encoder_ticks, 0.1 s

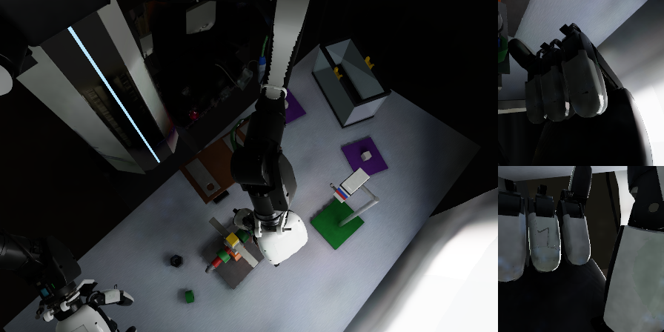R joints -68 -43 47 66 55 -61, 410 -292 74, 35 69 -63, -89 45 0, 43, tips 39 102 69, 40 34 75, 23 74 8, 39 72 -5, 53 72 -17. L joints 0 -90 79 -152 -62 -172, 452 28 173, -37 -56 -74, 88 6 -48, 40, tips 30 -104 73, 31 -40 76, 19 -74 9, 32 -73 -5, 47 -73 -20. Camera 541 -50 857, -27 23 -93, 65 76 0
1275,1560,2584,2798,2671,1353,43,39,102,69,40,34,75,23,74,8,39,72,-5,53,72,-17,2044,1027,2949,313,1339,87,40,30,-104,73,31,-40,76,19,-74,9,32,-73,-5,47,-73,-20

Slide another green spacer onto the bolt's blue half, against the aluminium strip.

1275,1560,2584,2798,2671,1353,48,39,101,69,40,35,74,23,74,8,39,72,-5,53,72,-17,2014,1051,2947,290,1331,181,46,30,-104,73,31,-40,76,19,-74,9,32,-73,-5,47,-73,-20
